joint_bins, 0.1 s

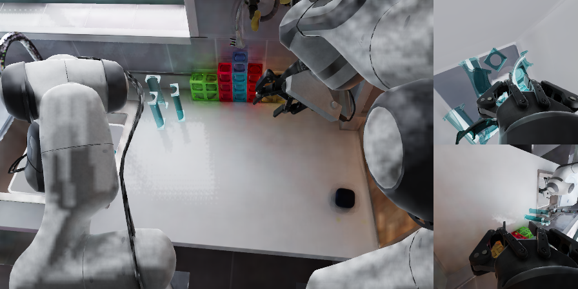R joints 9 -1 1 -139 48 131 -19, 463 -37 399, -2 57 -82, 12 82 56, 63. L joints 15 60 22 -118 -26 183 74, 385 659 57, -4 37 -93, 41 85 32, 37. Camera -106 -12 1117, 53 11 -84, 10 -99 -6

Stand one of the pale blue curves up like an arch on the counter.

130 129 130 128 128 131 126 126 128 119 127 120 127 126 129 0
